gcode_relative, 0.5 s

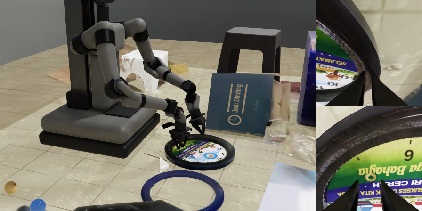R 397 -17 46, 3 -2 -100, 42 91 0, 28. L 463 159 58, 39 -1 -92, 0 100 -1, 9. Camera 894 -1642 881, -33 88 -34, 93 35 0

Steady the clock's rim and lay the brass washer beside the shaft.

T1 G91 G1 X1.0 Y-0.8 Z-4.0 A-0.5 B0.0 C-0.5 S28.4
T2 G91 G1 X0.0 Y0.0 Z0.0 A0.0 B0.0 C0.0 S9.3
